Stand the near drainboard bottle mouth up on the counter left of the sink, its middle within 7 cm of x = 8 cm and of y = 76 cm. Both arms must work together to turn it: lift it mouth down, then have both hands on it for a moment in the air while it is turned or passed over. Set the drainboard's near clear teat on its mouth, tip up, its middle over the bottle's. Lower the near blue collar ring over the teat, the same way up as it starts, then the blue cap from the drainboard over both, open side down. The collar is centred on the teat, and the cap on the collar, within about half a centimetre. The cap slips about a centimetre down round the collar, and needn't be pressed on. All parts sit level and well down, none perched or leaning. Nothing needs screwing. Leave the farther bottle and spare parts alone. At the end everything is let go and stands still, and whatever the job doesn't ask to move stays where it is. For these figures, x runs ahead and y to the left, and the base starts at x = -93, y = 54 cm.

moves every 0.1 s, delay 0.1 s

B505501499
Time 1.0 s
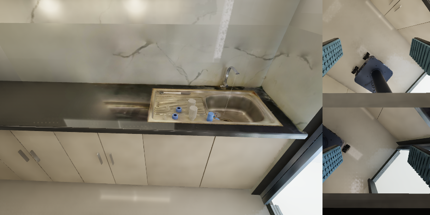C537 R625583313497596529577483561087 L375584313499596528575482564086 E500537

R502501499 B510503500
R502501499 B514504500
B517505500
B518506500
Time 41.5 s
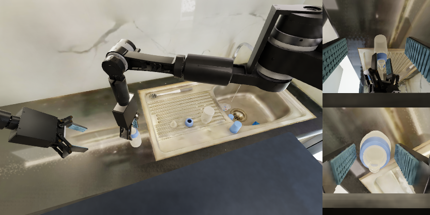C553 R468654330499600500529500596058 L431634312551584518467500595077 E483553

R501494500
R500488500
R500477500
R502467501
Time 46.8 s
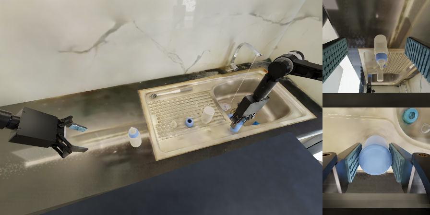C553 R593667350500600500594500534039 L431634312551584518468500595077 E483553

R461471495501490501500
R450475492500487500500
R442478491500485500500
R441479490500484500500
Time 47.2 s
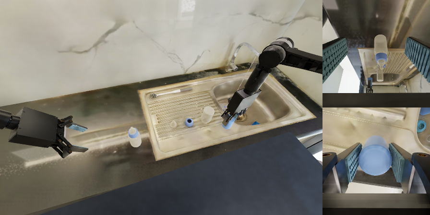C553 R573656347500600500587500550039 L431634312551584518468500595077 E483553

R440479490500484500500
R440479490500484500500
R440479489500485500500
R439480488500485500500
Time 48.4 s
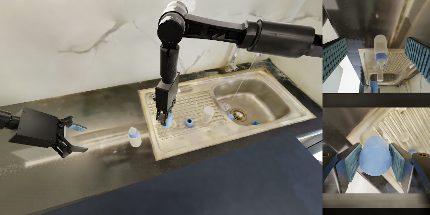C553 R499630333499600500536500593039 L431634312551584518467500595077 E483553

R450495489500492500500
R459501492500496500500
R465506492
R477506494
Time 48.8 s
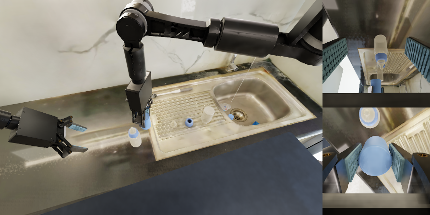C553 R480630329500600500530500595039 L431634312551584518467500595077 E483553

R487504495
R494502498
R498500499
hold
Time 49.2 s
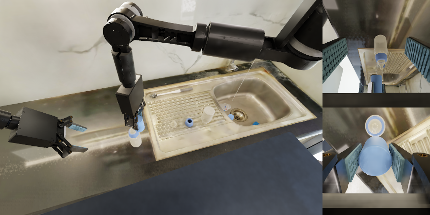C553 R477631328500600500529500596039 L431634312551584518467500595077 E483553

hold
R496502501500499500508
R493503502
R487505504
R481507505
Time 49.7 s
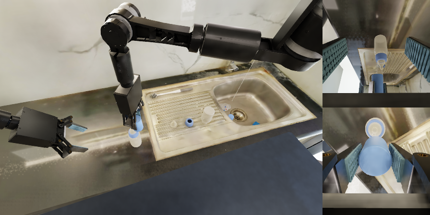C553 R474632329500600500529500596039 L431634312551584518467500595077 E483553

R484511504
R488515501
R494518500
R499519499
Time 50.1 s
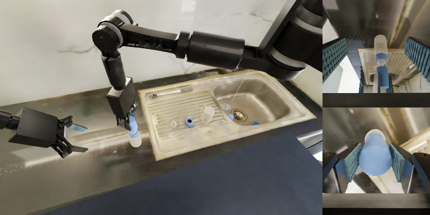C553 R469637330499600500529500596039 L431634312551584518467500595077 E483553

R500516500
R500513500
R500511500
R500509499
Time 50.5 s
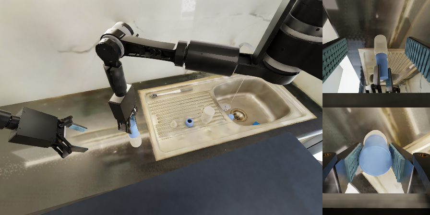C553 R468644330500600500528500596039 L431634312551584518467500595077 E483553

R500506499
R500504500
R500502501
hold
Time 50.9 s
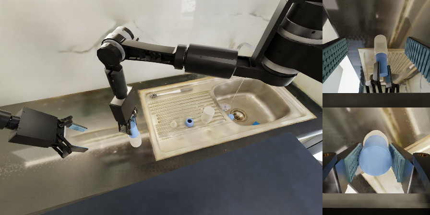C553 R468645330499600500528500596039 L431634312551584518467500595077 E483553

hold
hold
R500500499500500500518
R500500500500500500518
R500500500500500500514
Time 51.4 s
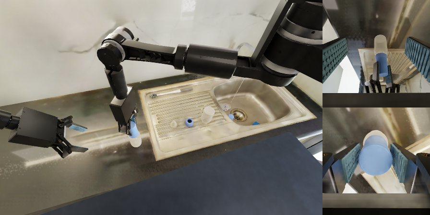C553 R468645330500600500528500596048 L431634312551584518467500595077 E483553

hold
R500494500
R500489500
R501478500
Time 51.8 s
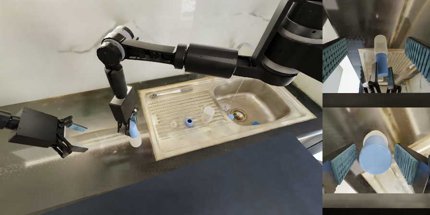C553 R468644330499600500528500596056 L431634312551584518467500595077 E483553

R501468500
R510465502
R519465502
R532471503
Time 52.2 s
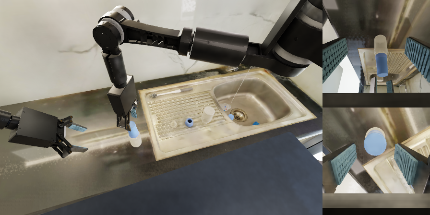C553 R473630330499600500528500596056 L431634312551584518467500595077 E483553

R543478505
R544484506
R542488505
R530492504
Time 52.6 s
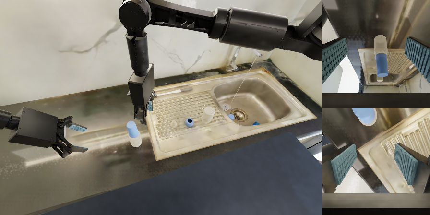C553 R491622332500600500528500596056 L431634312551584518467500595077 E483553

R518494503
R508497501
R502499501
hold
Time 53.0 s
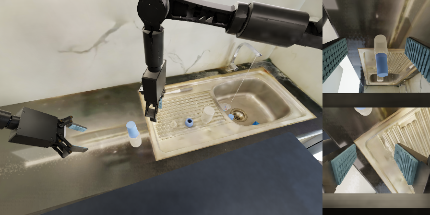C553 R495621333499600500528500596056 L431634312551584518467500595077 E483553

hold
hold
hold
hold
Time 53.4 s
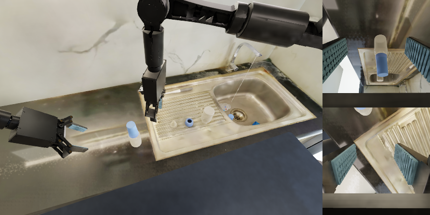C553 R495621333499600500528500596056 L431634312551584518467500595077 E483553

hold
hold
hold
hold
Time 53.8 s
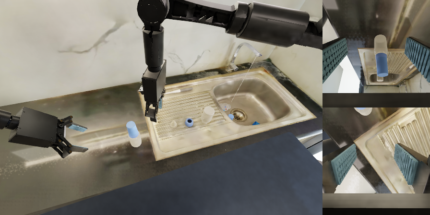C553 R495621333499600500528500596056 L431634312551584518467500595077 E483553

hold
hold
hold
hold
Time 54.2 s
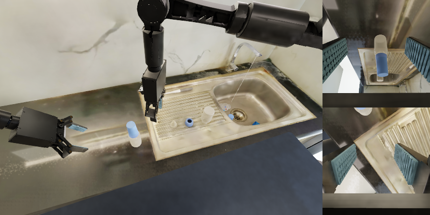C553 R495621333499600500528500596056 L431634312551584518467500595077 E483553

done
